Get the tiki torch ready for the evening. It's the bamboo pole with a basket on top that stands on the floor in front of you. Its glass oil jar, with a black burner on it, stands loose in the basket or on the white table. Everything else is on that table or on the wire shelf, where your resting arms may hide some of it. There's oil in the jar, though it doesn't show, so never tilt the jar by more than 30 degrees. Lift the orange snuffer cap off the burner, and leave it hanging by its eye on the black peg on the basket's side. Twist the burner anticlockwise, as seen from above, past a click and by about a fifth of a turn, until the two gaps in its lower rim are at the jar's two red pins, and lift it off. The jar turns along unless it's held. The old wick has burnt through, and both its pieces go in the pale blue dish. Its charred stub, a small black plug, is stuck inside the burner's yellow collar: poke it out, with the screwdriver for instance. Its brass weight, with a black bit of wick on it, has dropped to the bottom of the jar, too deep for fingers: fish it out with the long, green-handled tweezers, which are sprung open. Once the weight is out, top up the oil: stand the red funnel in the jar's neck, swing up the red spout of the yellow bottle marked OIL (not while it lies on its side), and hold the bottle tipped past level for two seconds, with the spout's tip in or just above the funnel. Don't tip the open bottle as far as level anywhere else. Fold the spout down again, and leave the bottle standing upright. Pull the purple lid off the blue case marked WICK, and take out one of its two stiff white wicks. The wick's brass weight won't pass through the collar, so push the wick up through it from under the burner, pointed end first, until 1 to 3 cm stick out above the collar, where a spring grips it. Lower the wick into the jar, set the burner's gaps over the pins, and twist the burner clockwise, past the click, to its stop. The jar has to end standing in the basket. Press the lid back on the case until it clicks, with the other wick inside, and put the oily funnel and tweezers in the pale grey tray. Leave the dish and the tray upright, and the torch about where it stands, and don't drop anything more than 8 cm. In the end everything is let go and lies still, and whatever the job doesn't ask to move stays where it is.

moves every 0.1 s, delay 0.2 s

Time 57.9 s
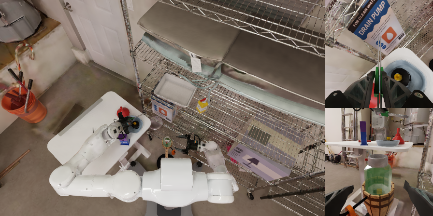C561 R520842367403511519519500598087e588792288 L444794393536566566532558425014e389725283

L528495495503515512490
L527494494504515512490
L526494493504515512490
L524494493504515513490
L524494493504514513490e502508513
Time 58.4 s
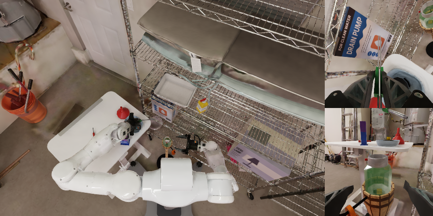C561 R520842367403511519519500598087e588792288 L458794390538571559497565424014e390725289

L524494493504514513490e503509513
L524496492503515512490
L523496493503515512490
L523496493504514513490
L523496493505514513490
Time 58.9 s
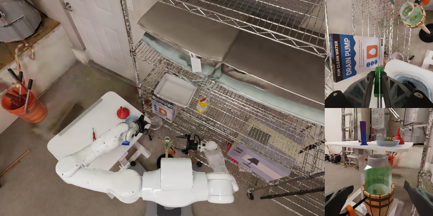C561 R520842367403511519519500598087e588792288 L470793385534577553459563434014e392727296

L523497492504515513490
L522498493504515513490
L521498493504515513490
L521498493504514513490
L521498494505514513490
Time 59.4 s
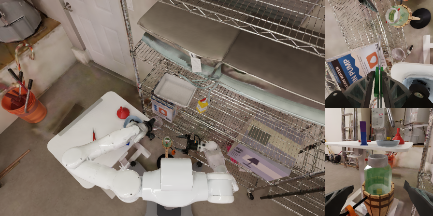C561 R520842367403511519519500598087e588792288 L481793381529582550430554452014e395728307

L521499494505515512490
L520500493504515513490
L519501494505514513490e515504523
L520501494505514513490e516505522
L519503493505514512490
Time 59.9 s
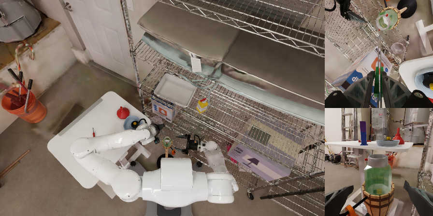C561 R520842367403511519519500598087e588792288 L490793377522584550412539474014e401728318

L520502494505515512490
L517503494505514512490
L515502497505512511490
L511502498504508508490
L509501499503507506490
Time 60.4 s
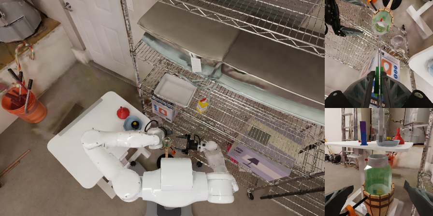C561 R520842367403511519519500598087e588792288 L500796373516584552402517503014e411729329

L507501499503506506490
L506500500503505505490e511489510
L507500499503505505490e511487509
L504499500502504503490
L504500500502504503490
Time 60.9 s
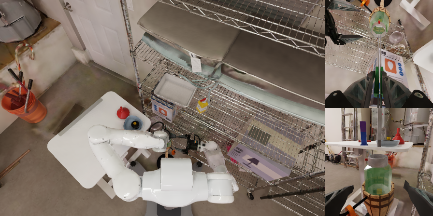C561 R520842367403511519519500598087e588792288 L504797372513583555401506515014e418727335

L505500501503505504490
L504499500502503503490e508491506
L501498501e504491503
L500497502
L500498502
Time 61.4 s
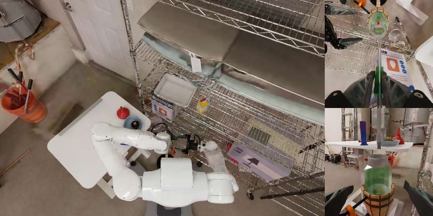C561 R520842367403511519519500598087e588792288 L506798371512582556402500521014e421725337

L501498502
L500498502
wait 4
L501503499
L501506498
L501512497500500499504
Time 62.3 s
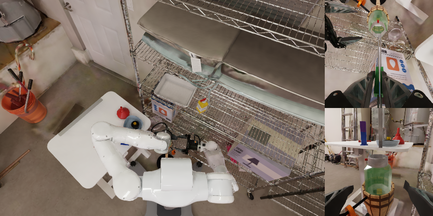C561 R520842367403511519519500598087e588792288 L506798371512582556402500521014e422724338

L501517497
L500520497499500500507e506503504
L501520497e507502505
L500518500500500500509
L500519500
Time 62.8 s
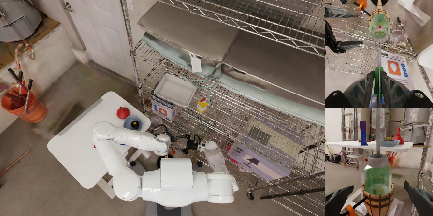C561 R520842367403511519519500598087e588792288 L506804370513582556402501521015e423726338

L500520499500500501509
L500520498
L500519499
L500517499
L501513499
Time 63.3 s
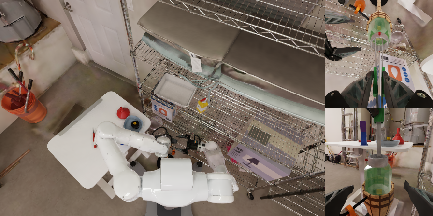C561 R520842367403511519519500598087e588792288 L506813370512582556402501521018e425729340

L501511499
L500509499
L500509499
L500509499
L501508499
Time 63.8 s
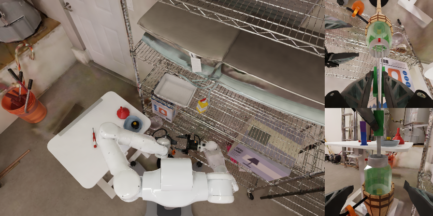C561 R520842367403511519519500598087e588792288 L506819370512582556402501521018e426732340

L501508499
L501505499
L500503499
hold
hold
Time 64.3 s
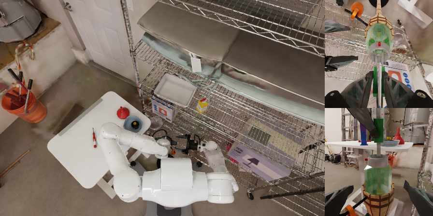C561 R520842367403511519519500598087e588792288 L506822370512582556402501520018e427734340

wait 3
L500501500500500500514
L500502500
L499506499500500500493
L499508499500500500487
L499506499500500501492
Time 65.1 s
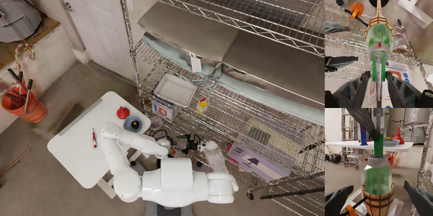C561 R520842367403511519519500598087e588792288 L506822370512582556402501521028e427734340

L499506499
L498509498
L498512497
L497513495
L496511495498500501507
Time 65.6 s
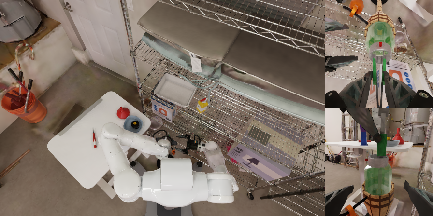C561 R520842367403511519519500598087e588792288 L507824371513580558402501521021e428735341

L496510494498500501490
L496509493
L496508494
L495508494
L495508493
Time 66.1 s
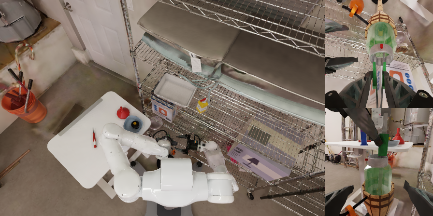C561 R520842367403511519519500598087e588792288 L507825372513580558402501521021e429736341

L495508493497500502490
L495508493497500502490
L495508493
L495508493
L495508493
L495508493
L495508493
L495508493
L495508493
L495508493
L495508493
L495508493
L495508493
L497504497499500501514
L500500500500500500510
L500499500500500500507
L501497501
L501500503
L500503504
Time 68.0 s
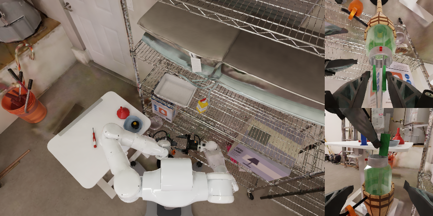C561 R520842367403511519519500598087e588792288 L507826371513581558402501521030e429737341

L500504504
L500505503
L500506503
L499505502
L499502501
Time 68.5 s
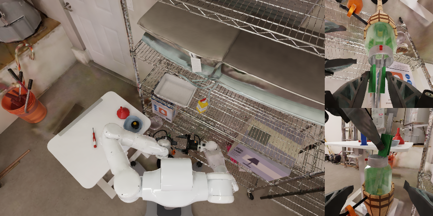C561 R520842367403511519519500598087e588792288 L507827373513580558402501521030e429737341

hold
hold
hold
L500500500500500500490
L500500500500500500490
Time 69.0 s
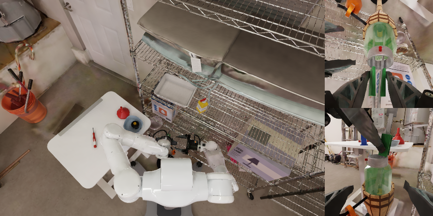C561 R520842367403511519519500598087e588792288 L507828373513580558402501521030e429738341

L500500500500500500494
hold
hold
hold
L500500500500500500476
hold
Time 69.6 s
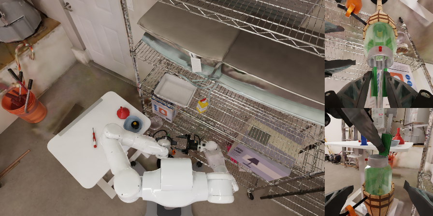C561 R520842367403511519519500598087e588792288 L507828373513580558402501521024e429738341

L500500500500500500481
L500500500500500500481
L500500500500500500481
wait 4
L499499497503500499490
L498498495505500498490
L497500491506500498490
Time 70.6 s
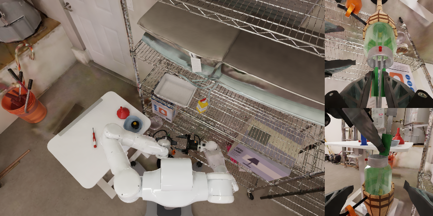C561 R520842367403511519519500598087e588792288 L507828373514580559402501521020e429738341

L497500492506500498490
L497501491505500499490
L497500493505500499505
L498500492505500498500
L499500494503500499507
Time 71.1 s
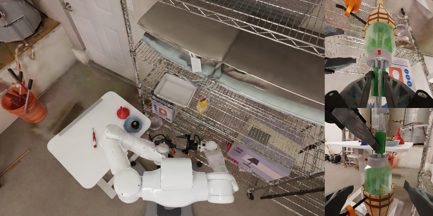C561 R520842367403511519519500598087e588792288 L506827371516573567402502521020e429740340

L500501497
hold
hold
hold
hold
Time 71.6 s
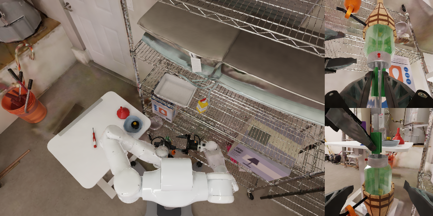C561 R520842367403511519519500598087e588792288 L506827369517570570402502521020e429741340

hold
hold
hold
hold
L500500500500500500509
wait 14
L500500501
L501500502
L502500503
L503500504
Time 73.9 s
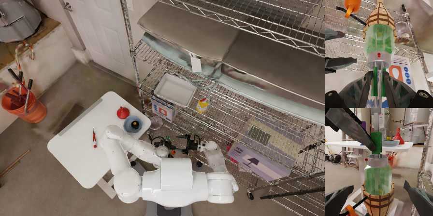C561 R520842367403511519519500598087e588792288 L506827369517569570402502521021e429741340

L502500503
hold
L501499500499500500490
hold
L501499501500500500480
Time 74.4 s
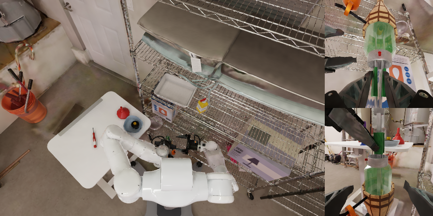C561 R520842367403511519519500598087e588792288 L506828370517570570402502521021e430741340

L500499500500500500481
L500499500500500500481
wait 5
L500493500
L500487500
L500474501
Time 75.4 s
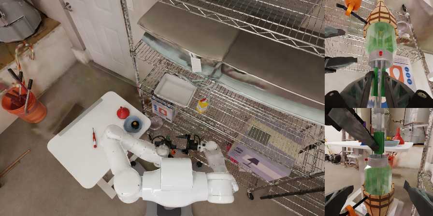C561 R520842367403511519519500598087e588792288 L506827370517570569402502521019e429740340

L500465500
L501456501
L501454500
L499455501501499499490
L497458502501498499490
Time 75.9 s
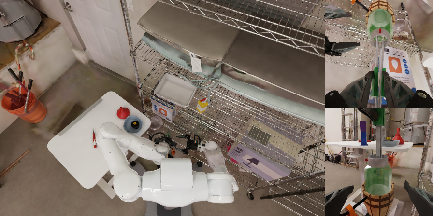C561 R520842367403511519519500598087e588792288 L506811370516570569402502521019e426732340

L488467507500494500490
L480475511500490500490
L473486514500486501490
L469492515500484501490e497487497
L477496512500488500490e500485499
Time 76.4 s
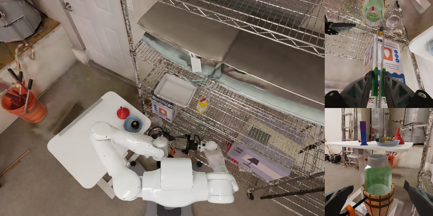C561 R520842367403511519519500598087e588792288 L500795373508570570401502510019e420723337

L475496512501488501490
L469496513500485501490
L475497511500488501490
L476495512501488500490e501484498
L470495513500485500490e501480498
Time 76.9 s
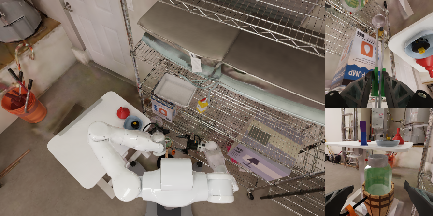C561 R520842367403511519519500598087e588792288 L486792380490570570401501486019e419718335

L476494512501488501490
L475496511500488501490
L469496512500485501490
L474495511501488500490e502483497
L475495511500488500490e504479498
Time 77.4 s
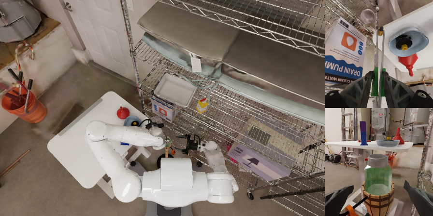C561 R520842367403511519519500598087e588792288 L473790385474570566407500464019e419713334

L469492514500485501490
L475494512501488501490
L475494511501488500490
L470492513500485500490e504485498
L476493511500487499490e507481499
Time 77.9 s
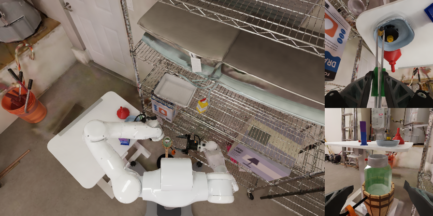C561 R520842367403511519519500598087e588792288 L462787390461570560416500445019e418708333

L477492513501487500490
L470494513500484500490
L479495510500489500490
L482500509500489499490e509491503
L480503510499487499490e513490505
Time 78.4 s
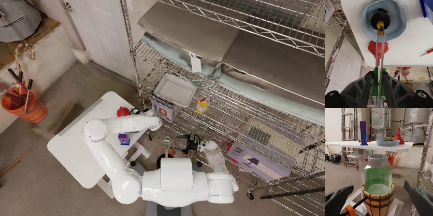C561 R520842367403511519519500598087e588792288 L448784396448571548432500426019e420703332

L479500512501488500490
L484503509501490500490
L487507506500491500490e511496506
L489507505499492500490e513493505
L490503506500494500490
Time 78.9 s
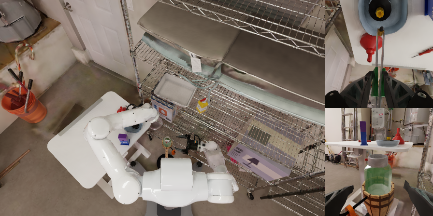C561 R520842367403511519519500598087e588792288 L439785401441572536449501414019e423701334

L491503505501495500490
L495503502
L496504501499498500490e510492502
L495505502499497500490e513491503
L492502505501496500490
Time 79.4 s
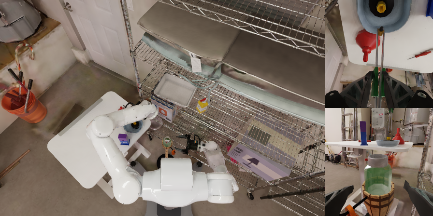C561 R520842367403511519519500598087e588792288 L436787402438573530457501410019e427700335

L494503503501496500490
L497503501
L499502500e505497501
Le504496501
hold
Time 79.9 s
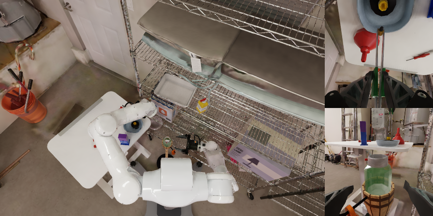C561 R520842367403511519519500598087e588792288 L434788403437573527461502408019e430698336

hold
hold
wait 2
L500504500
L500508501
L499513501
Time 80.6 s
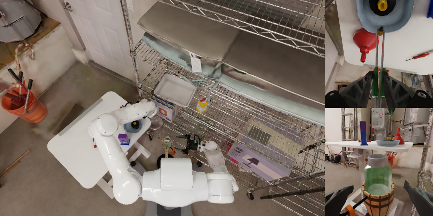C561 R520842367403511519519500598087e588792288 L434788404437573527462502408019e431698337

L499514501
L499512501e507501504
L500509501e507499503
L499506501
L499507500
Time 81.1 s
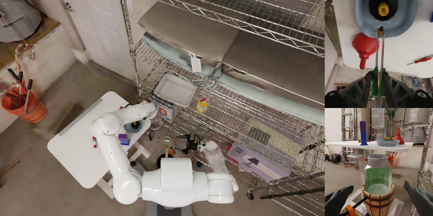C561 R520842367403511519519500598087e588792288 L434794404437573527462501408019e432700338

L500508499
L500507500
L500507500
L500504500
hold
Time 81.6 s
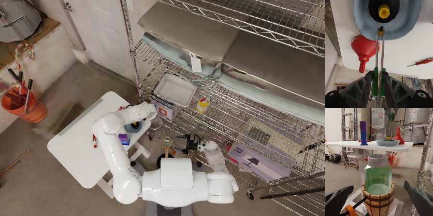C561 R520842367403511519519500598087e588792288 L433797404437573527462501408019e433702339

hold
hold
hold
L500500500500501500505
hold
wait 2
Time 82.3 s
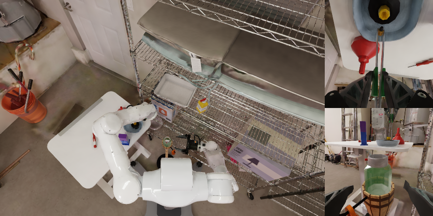C561 R520842367403511519519500598087e588792288 L434798404437573528461501408019e433702340

hold
L500500500500500500506
hold
hold
hold
hold
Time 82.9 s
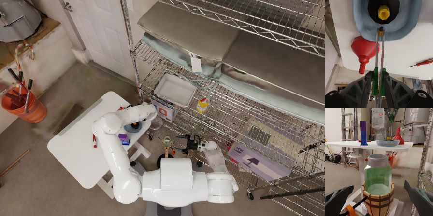C561 R520842367403511519519500598087e588792288 L434798404437573528461501408019e433702340

L500500500500500500508
hold
hold
hold
hold
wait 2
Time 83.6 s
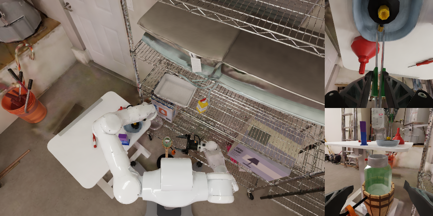C561 R520842367403511519519500598087e588792288 L434798404437573528461501408020e433702340

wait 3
L500500500500500500490
hold
L500500500500500500481
L500500500500500500484
L500500500500500500486
L500500500500500500486
L500500500500500500486
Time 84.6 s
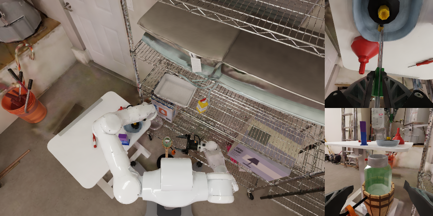C561 R520842367403511519519500598087e588792288 L434798404437573528461501408015e433702340

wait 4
L500493501
L500487501
L502476504502500496490
L503469506503500493490
L506464512506499488490
L508465515507499485490
L509465518508500483490
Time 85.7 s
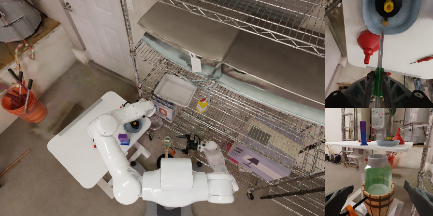C561 R520842367403511519519500598087e588792288 L434788406442576530461507408015e429697335

L509465518509500483490
L509466518509500483490
L510466517509500482490
L511467517509500482490
L511467517509499482490
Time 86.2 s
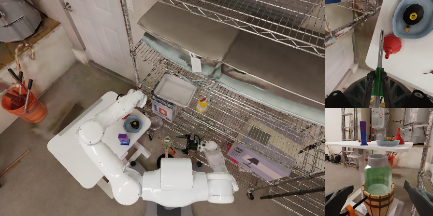C561 R520842367403511519519500598087e588792288 L438773414464584540465528410015e419694326

L513469515509499483490
L513469515509500483490
L516471513508500482490
L517473512508499482490
L523480511507500482490
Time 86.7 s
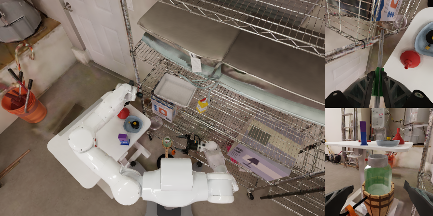C561 R520842367403511519519500598087e588792288 L446755423493584554480552417015e410697320

L527485510507500482490e492517500
L532495508506500483490e494518504
L536503507504500484490
L529505504502501489490
L528506505502501491490
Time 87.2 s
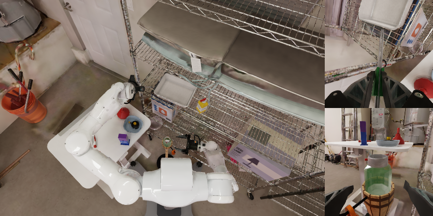C561 R520842367403511519519500598087e588792288 L457747428516575564497565424015e406702318

L533508507502501490490
L537512507501501490490
L522507504500501494490
L522506505499501495490
L529505510499500493490
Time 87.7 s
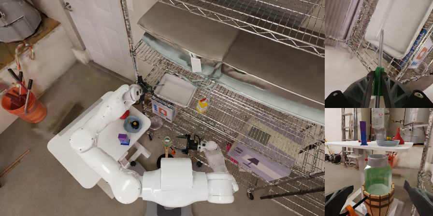C561 R520842367403511519519500598087e588792288 L475751431531568566509567427015e409708324

L537509511499501492490
L522506507499501495490e509511512
L521505508498501496490e512511514
L527504513498500496490
L535505514497501495490
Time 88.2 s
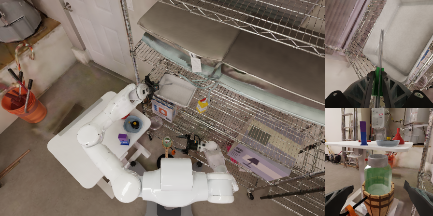C561 R520842367403511519519500598087e588792288 L487754435539566565515565425015e414711330

L521503510498500496490
L517502510498500497490
L518502510498500497490
L522502508497501497490
L516503508497501498490
